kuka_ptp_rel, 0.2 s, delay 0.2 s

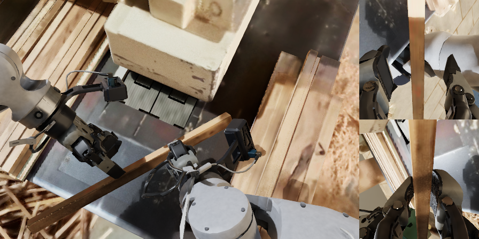R joints 18 -78 -13 -116 128 18 -55, 348 145 156, 47 52 -71, -41 -58 -70, 21. L joints 141 -2 -144 -116 -43 -13 -73, 273 233 180, -10 -74 -66, -41 -57 71, 61. Camera 207 72 764, 31 14 -94, 41 -91 0

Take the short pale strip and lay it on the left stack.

R: PTP_REL {A1 -0.04, A2 -0.04, A3 0.01, A4 0.10, A5 -0.04, A6 0.04, A7 0.03}
R: GRIP(0.0)
L: PTP_REL {A1 0.42, A2 0.54, A3 0.43, A4 -0.39, A5 0.36, A6 0.03, A7 1.23}
L: GRIP(60.7)
